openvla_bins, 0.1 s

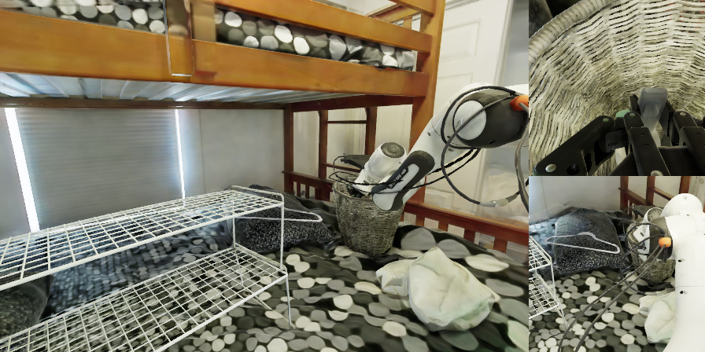R 397 84 1107, -2 48 88, 100 1 1, 22. Camera 545, -2 -98 -21

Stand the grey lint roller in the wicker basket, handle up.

128 128 128 128 128 128 0
